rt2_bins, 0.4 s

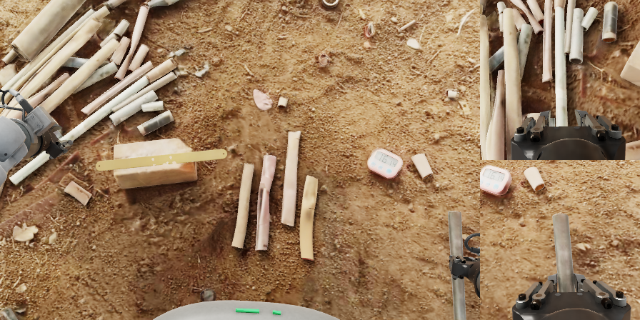R 351 -398 72, 36 0 -93, 0 -100 0, 24. L 539 480 62, 42 -5 -91, -65 -72 -26, 38. Camera 125 35 1239, 32 3 -95, 11 -99 0

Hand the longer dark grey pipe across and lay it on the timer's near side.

0 128 128 115 128 128 128 255 135 129 107 128 128 128 150
